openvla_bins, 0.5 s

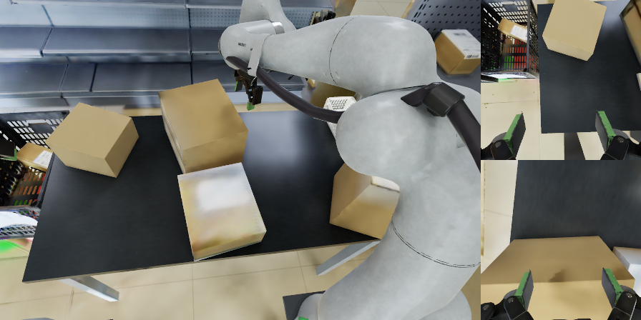R 14 -202 909, -10 55 83, 42 78 -47, 88. L -484 -8 521, -15 11 98, 99 -6 16, 88. Camera 862, 10 -55 -83

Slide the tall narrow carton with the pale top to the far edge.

123 154 166 128 128 128 255 121 101 176 113 127 136 255
